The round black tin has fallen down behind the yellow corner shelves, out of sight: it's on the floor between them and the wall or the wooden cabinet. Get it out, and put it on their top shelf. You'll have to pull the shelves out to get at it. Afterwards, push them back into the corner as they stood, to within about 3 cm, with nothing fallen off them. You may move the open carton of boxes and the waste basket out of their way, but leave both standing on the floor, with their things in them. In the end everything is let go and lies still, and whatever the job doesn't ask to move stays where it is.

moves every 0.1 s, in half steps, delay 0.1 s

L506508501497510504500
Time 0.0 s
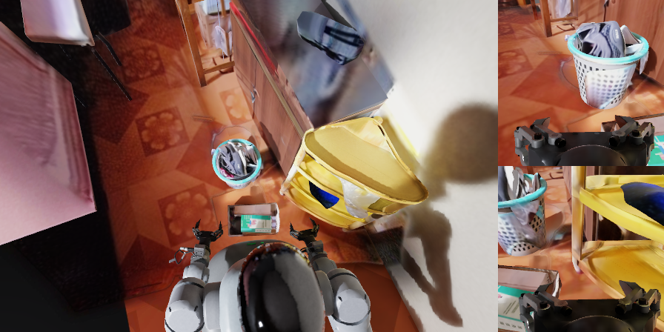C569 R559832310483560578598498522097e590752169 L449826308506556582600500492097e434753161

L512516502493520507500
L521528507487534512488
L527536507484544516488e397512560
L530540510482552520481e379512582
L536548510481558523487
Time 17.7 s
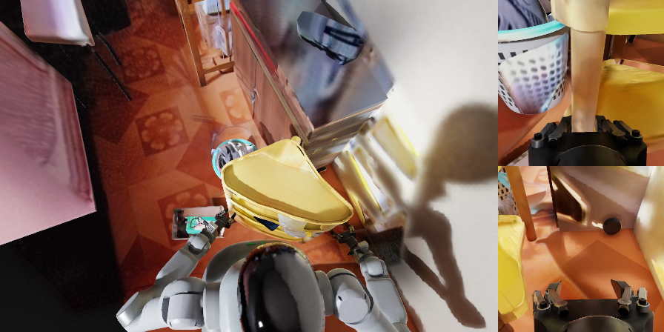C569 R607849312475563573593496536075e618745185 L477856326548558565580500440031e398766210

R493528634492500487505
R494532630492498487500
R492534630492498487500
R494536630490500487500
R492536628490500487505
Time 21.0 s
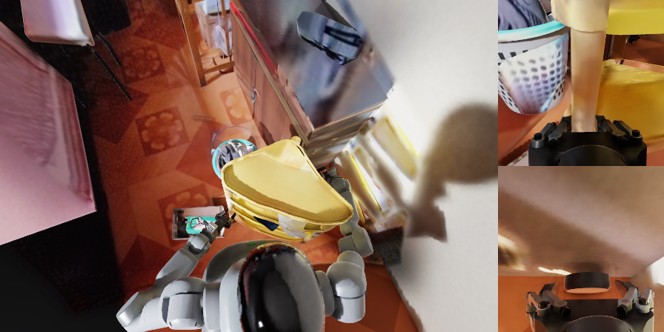C569 R605881394493578562590479537086e598773271 L477856326548558565580500440031e398766210

R500506502500498498495
R498502502500498500495
R498500502500500500493
R500498502500500500493
R500498500500500500493
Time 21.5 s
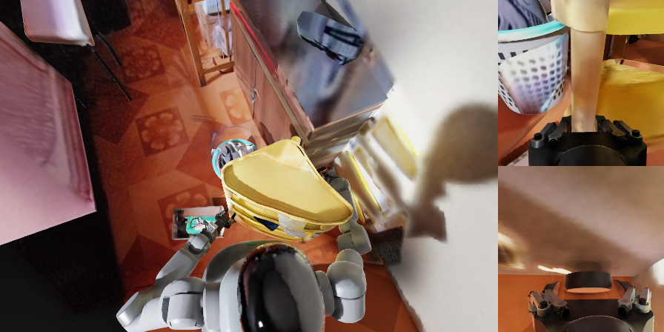C569 R605883394493579561590479538080e596773273 L477856326548558565580500440031e398766210

R500498502502500500493
R502500500500500500493
R504500498500500500493
R502500498500500500493
R502500500500500500493
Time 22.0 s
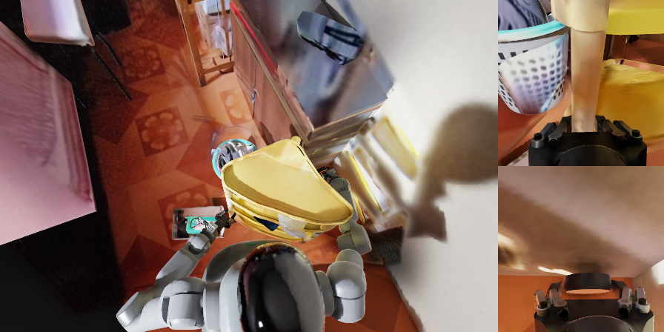C569 R605883395492579561590479538069e596773273 L477856326548558565580500440031e398766210

R500500500500500500493
R500500500500500500495
R500500500500500500495
R500500500500500500506
hold
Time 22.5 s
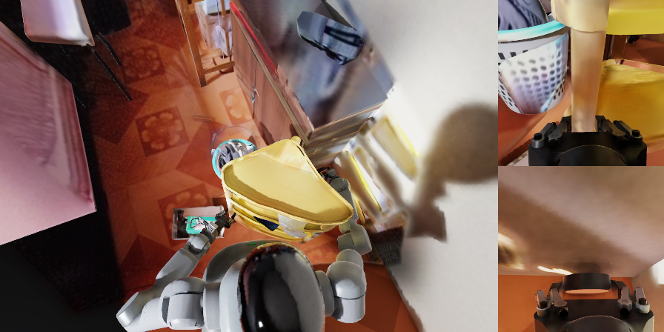C569 R605883394492579561590479538068e597773272 L477856326548558565580500440031e398766210

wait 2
R499480490
R499462480
R502428469
R503402463
R498378456508498503500
R494368452513498506500
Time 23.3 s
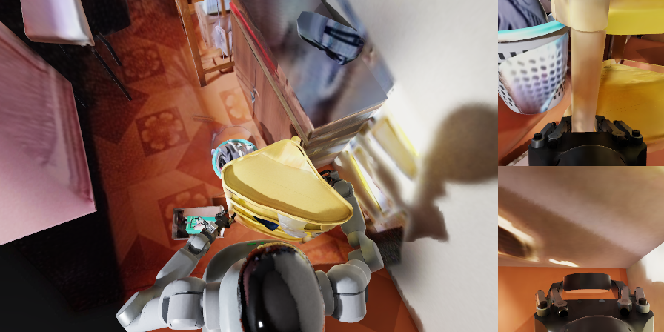C569 R604870385492579560590480538068e607773255 L477856326548558565580500440031e398766210

R489364449520498512500
R485364447524498515500
R485366445526500517500
R481364448527500519500
R481366446527498519500e529452397
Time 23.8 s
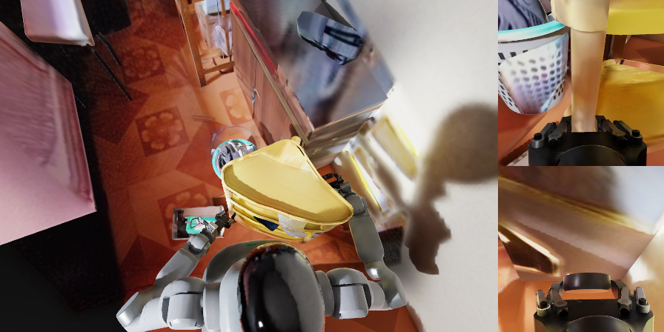C569 R600840369482567572593487535068e619767226 L477856326548558565580500440031e398766210

R483368446527498519500e524448400
R485370445524498515500
R481368448524498517500
R478364456522496517500
R481366460520496516500
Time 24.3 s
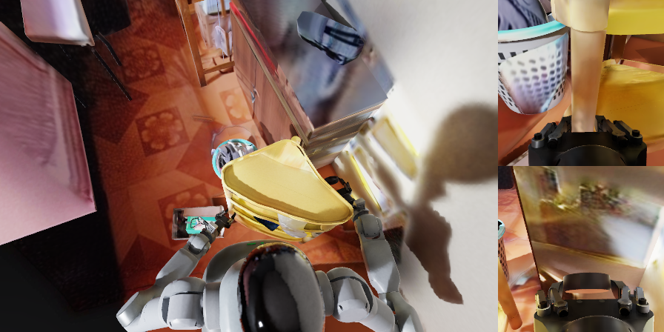C569 R595808354470547583593496535068e621757202 L477856326548558565580500440031e398766210

R482360472520492512500
R481360478517490510500
R483358490515490506500
R481360494511488505500
R482358498510486503500
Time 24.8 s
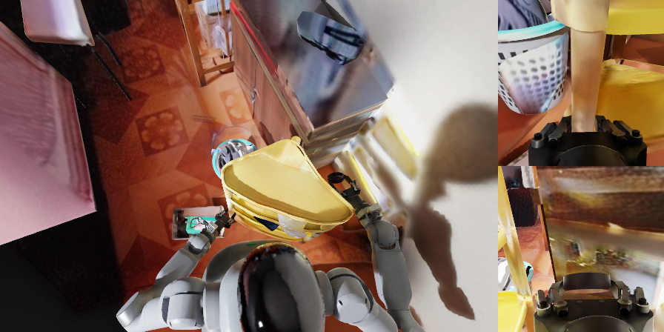C569 R590775348459532586591501542068e621750192 L477856326548558565580500440031e398766210

R482358502510486503500
R482358502510486503500
R482358502512484500500e544464531
R482358500512484500500e550452532
R480362501510486501500
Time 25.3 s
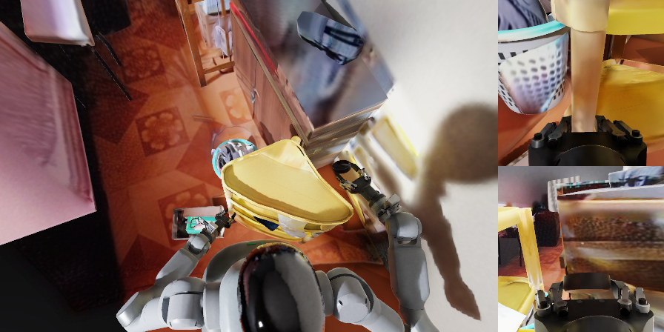C569 R585740347447523582584502554068e628745197 L477856326548558565580500440031e398766210

R474362499510486501500
R469364498510484501500e546450547
R445378493508482501500e548436544
R424394492508482499500
R391430482504480498500
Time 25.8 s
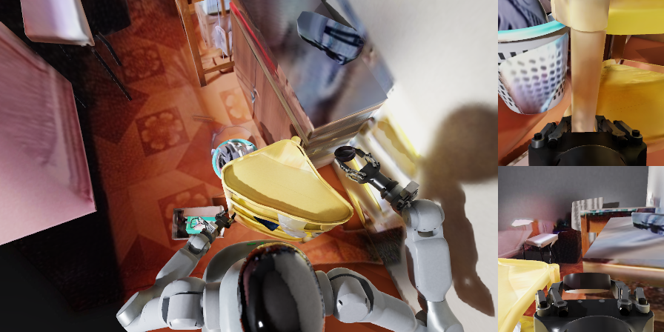C569 R575708346435516575576501565068e638734208 L477856326548558565580500440031e398766210

R374458478501482496500e532442546
R362490473499482494500e532432542
R359506472499482492500
R359514470497482494500
R359518470495482495500
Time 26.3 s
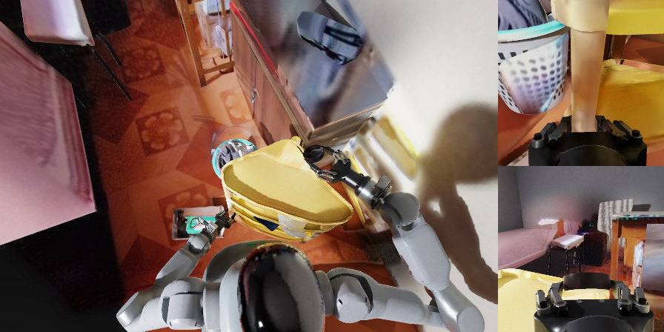C569 R544701342426517565566499575068e646720221 L477856326548558565580500440031e398766210

R377516471497484494500
R392514474497486492500
R421524482495490491500
R440536488495492489500
R465540496495496491500
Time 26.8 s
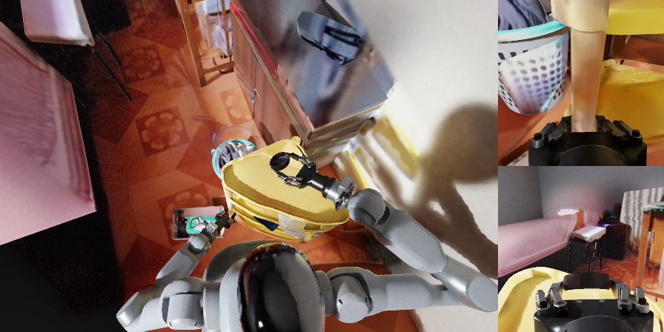C569 R518705337421523557558499581068e649704239 L477856326548558565580500440031e398766210

R480540499493496491500
R492534503495498491500
R497528504495500493500
R504522499495500493500
R511520493495500493500
